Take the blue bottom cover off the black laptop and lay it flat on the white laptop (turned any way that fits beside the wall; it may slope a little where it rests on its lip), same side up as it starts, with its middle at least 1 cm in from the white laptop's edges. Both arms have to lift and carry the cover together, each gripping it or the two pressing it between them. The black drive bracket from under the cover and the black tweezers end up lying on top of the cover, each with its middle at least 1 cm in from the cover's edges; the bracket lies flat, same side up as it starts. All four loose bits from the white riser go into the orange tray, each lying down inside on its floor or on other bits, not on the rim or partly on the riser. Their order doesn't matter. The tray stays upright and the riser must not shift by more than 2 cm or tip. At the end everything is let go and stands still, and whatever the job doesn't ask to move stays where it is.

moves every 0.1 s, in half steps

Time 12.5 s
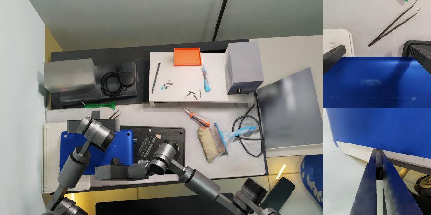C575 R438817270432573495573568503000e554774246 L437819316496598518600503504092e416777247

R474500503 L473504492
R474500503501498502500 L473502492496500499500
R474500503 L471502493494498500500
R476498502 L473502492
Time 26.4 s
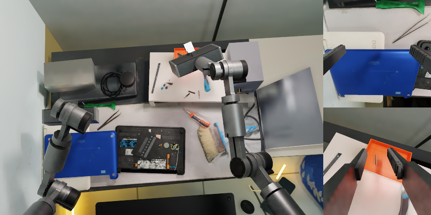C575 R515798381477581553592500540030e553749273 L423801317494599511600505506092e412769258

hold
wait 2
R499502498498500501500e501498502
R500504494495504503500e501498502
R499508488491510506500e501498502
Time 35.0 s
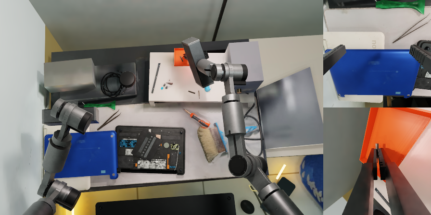C575 R518809383477582552535557426003e552747274 L423801317494599511600505506092e412769258

hold
hold
hold
R500500500500500500514
R500500500498500501509
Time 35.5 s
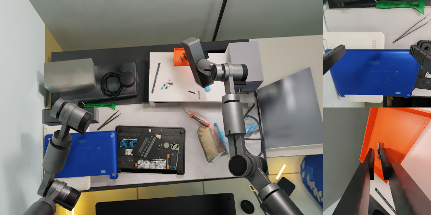C575 R518809383477582552535557425011e552747274 L423801317494599511600505506092e412769258

hold
hold
hold
hold
hold
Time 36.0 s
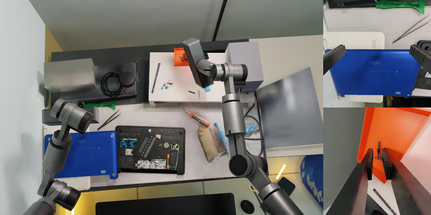C575 R518810382477583551535556425012e552747274 L423801317494599511600505506092e412769258

R500478500500500500518
R500456500500500500518
R500444500500500500508
R498442501
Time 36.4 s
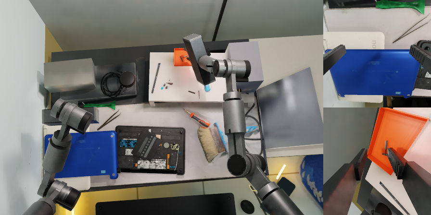C575 R518801383477583551534556424030e550745274 L423801317494599511600505506092e412769258

R498466501
R500492500
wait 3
Re499502498
R501502498501496498500e499502498
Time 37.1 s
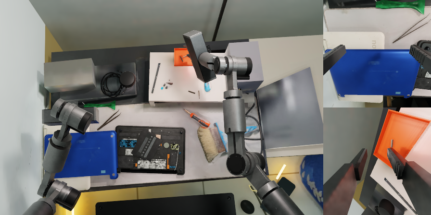C575 R518797383477583552534556425030e549743275 L423801317494599511600505506092e412769258

R500504494500490494500e499504498
R500504492500486492500e502502501
R502504491501482489500e502502499
R501506489501478487500e502504499
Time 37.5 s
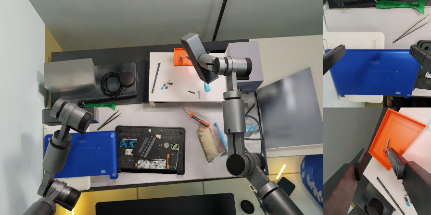C575 R518798381477584549549554431030e549744274 L423801317494599511600505506092e412769258

R503508487501474487500e504504499
R504508484502472485500e504506499
R501510481502468483500e504506499
R501510481502464483500e504504501
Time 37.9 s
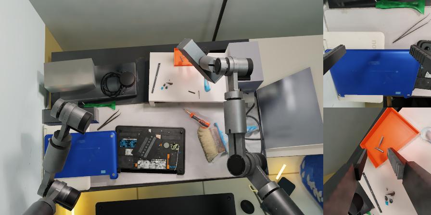C575 R518800377476586545570547447030e550745274 L423801317494599511600505506092e412769258

R503510481502464483500e504504501
R505510478501460481500e504504501
R504510476501458481500e506504500
R504510474501456481500e506506500
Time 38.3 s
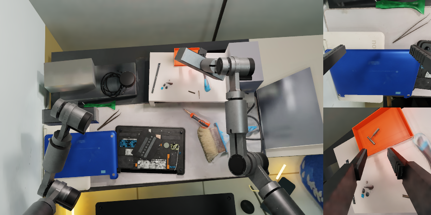C575 R519802372476589538590535474030e551746274 L423801317494599511600505506092e412769258

R504510474501454481500e506506500
R504510474504454483500e506508498
R503510472504452484500e505510497
R503510470502452485500e506506500
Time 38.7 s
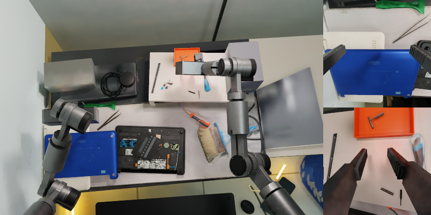C575 R520805366476592531597522510030e553748274 L423801317494599511600505506092e412769258

R503510472502452485500e507504502
R503510472502450485500e507504502
R503508472502452485500e507504502
R503508472503454487500e506504500
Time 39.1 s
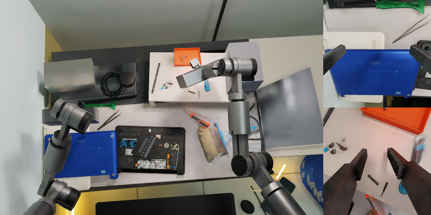C575 R520807360476594524588510547030e554749274 L423801317494599511600505506092e412769258

R505508472501454489500e506506500
R504506474502456491500e504504501
R504506474502458491500e504504499
R504506474502460493500e504504501
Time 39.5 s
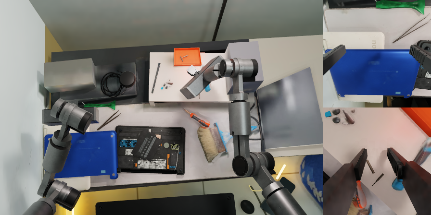C575 R521808355476595518570504571030e555750274 L423801317494599511600505506092e412769258

R505506478500462494500e506504500
R503504481500466494500e505502503
R502502483501470496500e504504499
R502502483501474498500e504504499
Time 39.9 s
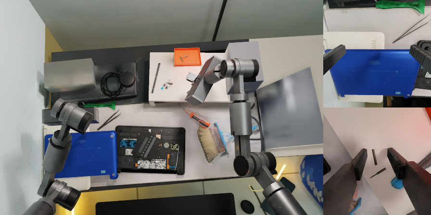C575 R522809350476596512546501589030e556751274 L423801317494599511600505506092e412769258

R503502487501478498500e501506498
R503502489501482498500e502502499
R502502491499488498500e502502499
R501502496500494500500e502500501
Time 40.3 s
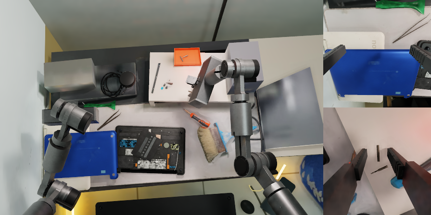C575 R522810348476597510536500593030e556751274 L423801317494599511600505506092e412769258

Re500502500
hold
hold
hold
hold
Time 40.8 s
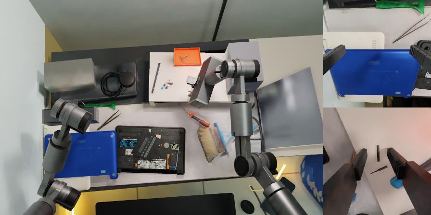C575 R522809348476597510535499594030e556751274 L423801317494599511600505506092e412769258

R499502502500498500493
R499504502500498500493
R501504502
R501504502500498500500
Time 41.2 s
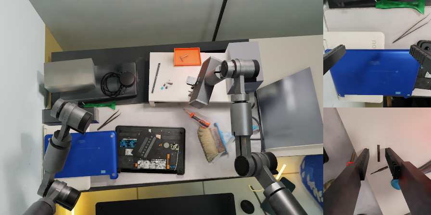C575 R522811348476597509534500594024e557751274 L423801317494599511600505506092e412769258

R498504501
R498506501
R498506501
R498504501
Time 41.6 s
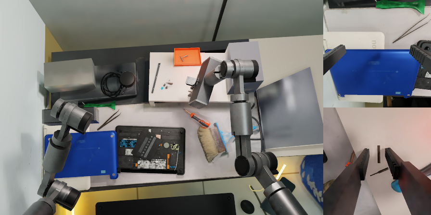C575 R522812348476597509533500594024e557751274 L423801317494599511600505506092e412769258

R498504501
R498504501
hold
R500504500
